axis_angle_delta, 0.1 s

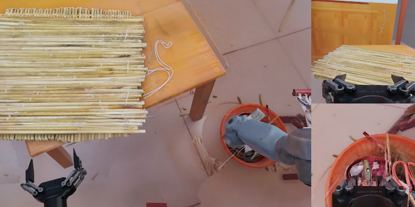R 406 -484 90, 22 -47 -86, -95 -30 -7, 39. L 422 201 583, 95 -16 -26, -15 -99 3, 104. Camera 124 53 1385, 37 -16 -92, -39 -92 0

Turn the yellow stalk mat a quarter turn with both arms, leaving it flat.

right position: -0.2 0.1 -0.1; rotation: 0.68 0.71 0.19 0.3; gripper: 3.9
